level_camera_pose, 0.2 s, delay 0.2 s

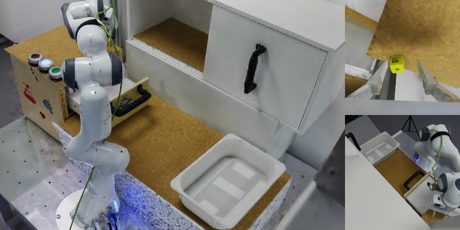R -308 992 1689, 7 94 32, -98 1 20, 60. Camera 1284, 3 66 75, 100 -5 0
R423748672507594532402501520060

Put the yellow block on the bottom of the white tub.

R426747676509594533403500526060
